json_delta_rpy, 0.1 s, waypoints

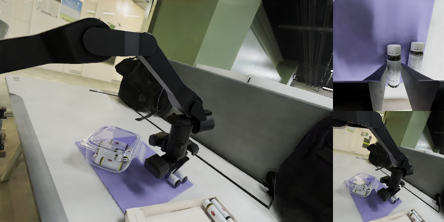R 537 -102 27, 24 1 -97, 97 3 24, 20. Camera 129 -321 318, 77 60 -23, 64 -69 34

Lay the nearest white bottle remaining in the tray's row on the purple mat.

{"arm": {"position": {"x": 0.1, "y": 0.5, "z": 7.6}, "rotation": {"roll": 0.2, "pitch": -0.1, "yaw": 0.1}, "grip": 0.38}}
